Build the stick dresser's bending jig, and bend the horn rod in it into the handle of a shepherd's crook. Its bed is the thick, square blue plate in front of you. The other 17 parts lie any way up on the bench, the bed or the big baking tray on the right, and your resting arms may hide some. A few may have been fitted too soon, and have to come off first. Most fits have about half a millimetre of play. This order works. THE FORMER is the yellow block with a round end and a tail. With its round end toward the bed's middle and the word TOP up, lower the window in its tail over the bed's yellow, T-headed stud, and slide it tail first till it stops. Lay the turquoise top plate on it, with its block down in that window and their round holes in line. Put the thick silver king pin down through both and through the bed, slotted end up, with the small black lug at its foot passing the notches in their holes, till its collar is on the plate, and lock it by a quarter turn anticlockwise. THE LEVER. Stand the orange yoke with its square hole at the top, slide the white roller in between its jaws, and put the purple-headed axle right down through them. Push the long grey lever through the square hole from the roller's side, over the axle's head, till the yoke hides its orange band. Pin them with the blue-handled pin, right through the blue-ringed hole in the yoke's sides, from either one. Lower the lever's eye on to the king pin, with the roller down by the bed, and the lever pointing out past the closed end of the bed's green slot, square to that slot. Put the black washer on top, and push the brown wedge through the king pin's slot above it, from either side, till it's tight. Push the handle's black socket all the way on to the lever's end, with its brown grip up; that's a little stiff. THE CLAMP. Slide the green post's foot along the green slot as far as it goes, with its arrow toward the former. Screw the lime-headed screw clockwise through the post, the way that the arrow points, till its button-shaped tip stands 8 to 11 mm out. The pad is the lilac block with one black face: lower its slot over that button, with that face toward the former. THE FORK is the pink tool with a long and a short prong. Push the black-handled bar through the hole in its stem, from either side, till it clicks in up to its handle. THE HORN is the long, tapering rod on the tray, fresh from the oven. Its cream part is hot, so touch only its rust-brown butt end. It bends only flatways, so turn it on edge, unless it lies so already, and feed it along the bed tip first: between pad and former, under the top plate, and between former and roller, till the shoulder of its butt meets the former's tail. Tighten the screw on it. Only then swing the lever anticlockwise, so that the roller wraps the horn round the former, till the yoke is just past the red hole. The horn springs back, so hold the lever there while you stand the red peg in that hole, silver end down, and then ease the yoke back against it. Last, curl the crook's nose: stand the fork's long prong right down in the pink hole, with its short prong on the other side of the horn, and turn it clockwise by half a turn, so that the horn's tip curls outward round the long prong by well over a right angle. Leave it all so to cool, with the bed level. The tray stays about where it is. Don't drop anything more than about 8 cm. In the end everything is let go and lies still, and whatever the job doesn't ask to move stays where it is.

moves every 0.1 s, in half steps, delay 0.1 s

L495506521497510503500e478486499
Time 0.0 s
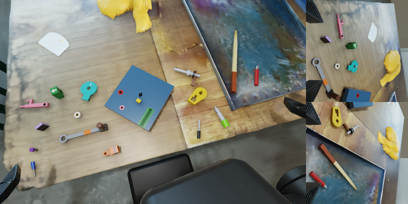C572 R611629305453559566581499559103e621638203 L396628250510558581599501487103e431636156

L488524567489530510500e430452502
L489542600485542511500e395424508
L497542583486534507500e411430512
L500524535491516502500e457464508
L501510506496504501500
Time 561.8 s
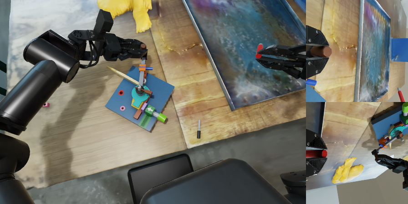C572 R585618329429548552485418555016e623528247 L492645353580550531537499407022e416597251

L464504498
L464506498
L476506498
L476506496
L470504495
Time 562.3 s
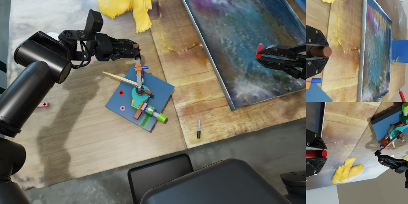C572 R585618329429548552485418555016e623528247 L485645353580550531537500407022e414597250

L464504494
L465506492
L465506490
L465506490
L477506493
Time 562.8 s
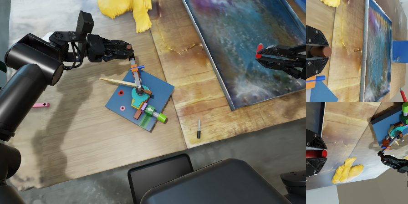C572 R585618329429548552485418555016e623528247 L478645352580551532537500407022e412597247

L479506491
L474504488
L466504486
L469506484
L471506483
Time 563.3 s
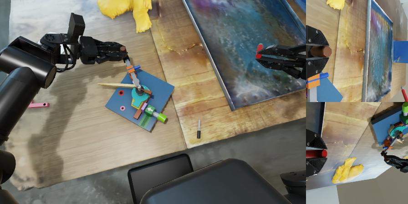C572 R585618329429548552485418555016e623528247 L472645349580551532537500407022e409596245

L471504483
L480504487
L482504488
L477504482
L472506479
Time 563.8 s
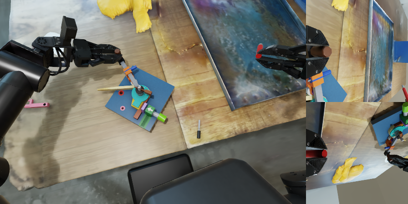C572 R585618329429548552485418555016e623528247 L467645346580551532537500407022e407596241

L483506486
L485504486
L480504481
L475504476
L483504484
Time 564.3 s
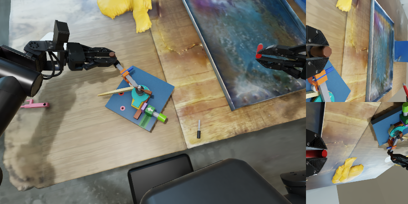C572 R585618329429548552485418555016e623528247 L462645343580551532537500407022e404596237

L486504482
L482504479
L479506475
L488506483
L486506480
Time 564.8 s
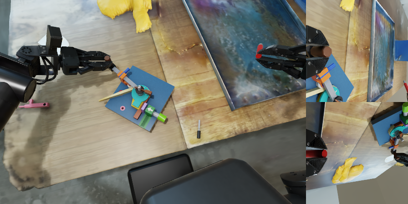C572 R585618329429548552485418555016e623528247 L459645339580551532537500407022e401595233

L483504476
L480504471
L488504481
L490504479
L487504474
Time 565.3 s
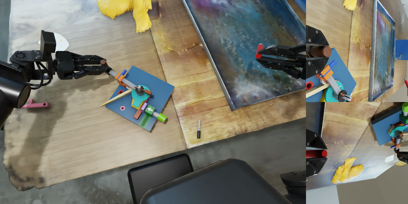C572 R585618329429548552485418555016e623528247 L455645334580551532537500407022e399595229

L484506470
L492506480
L492504480
L490504473
L489504469
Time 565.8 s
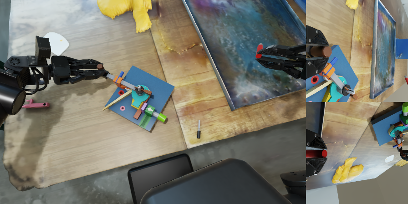C572 R585618329429548552485418555016e623528247 L452645329580551532537500407022e397594224

L493504478
L495504478
L494504472
L493504468
L495504478
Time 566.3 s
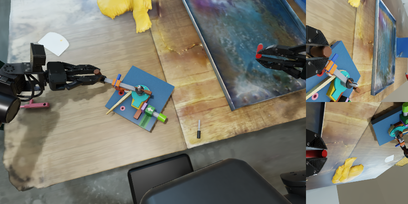C572 R585618329429548552485418555016e623528247 L450645324580551532537500407022e394594219

L497504479500504500490
L497504470
L496504466
L497504477
L499504479498502500490
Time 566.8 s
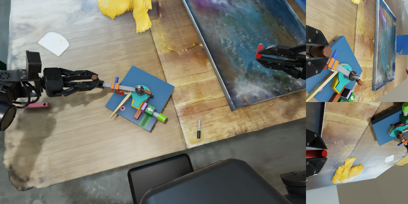C572 R585618329429548552485418555016e623528247 L449645318580551531536500407022e393593214

L500504475
L501504471498504500490
L500504473
L502504476500504500490
L503504478
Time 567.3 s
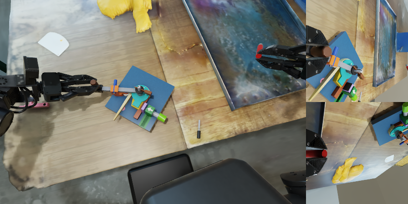C572 R585618329429548552485418555016e623528247 L449645314581551530535500406022e392592211

L503504478498504500490
L503504480
L502504482
L504504482500504500490
L503504486
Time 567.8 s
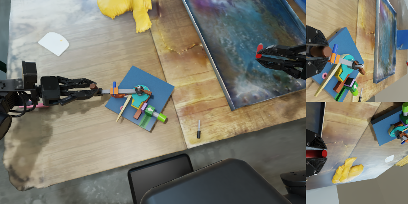C572 R585618329429548552485418555016e623528247 L449645310581551528533500406022e392592208

L503504486
L503504486
L503504486
L505504487500504500490
L505504489
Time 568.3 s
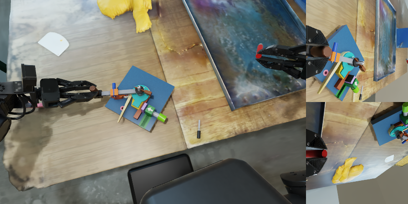C572 R585618329429548552485418555016e623528247 L449645308582551528532500405022e391592207

L505504489
L505504489
L505504489
L504504491
L504504491
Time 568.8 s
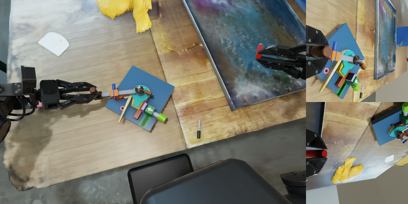C572 R585618329429548552485418555016e623528247 L449645307582551527531500405022e391591206

L505502489498504500490
L505502489
L504502491
L504502491
L504502491
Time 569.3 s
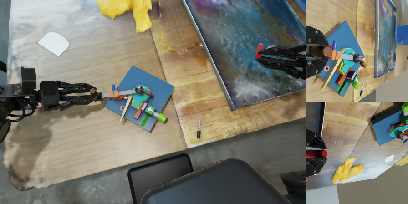C572 R585618329429548552485418555016e623528247 L449645305582551526530500405022e391591205

L504502493
L503502495
L503502495
L503504495
L503502497
L503502497
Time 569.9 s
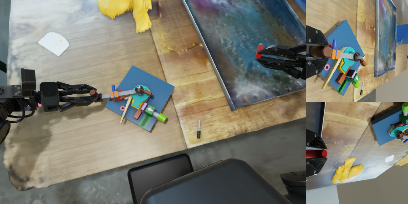C572 R585618329429548552485418555016e625529247 L449645304582551526530499405022e391591204

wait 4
R501498504502502500490e507504497
R509498514503506505490e519512488
R516496528506516512490e538528478
R523496540508524518490e551542467
R520498546507528524490e562558461
R516506553501530529490e568576463
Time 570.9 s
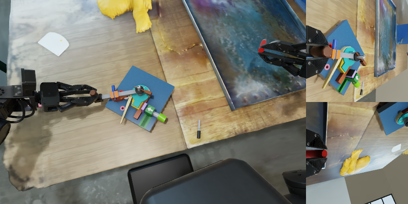C572 R590618337434539564502415553016e633538242 L449645304582551526530499405022e391591204

R501512556498528534490e567594466
R477522556493526539490e563610478
R443528552484520543490e553620494
R401530545477510546490e538626513
R362524536473498547490e522626536
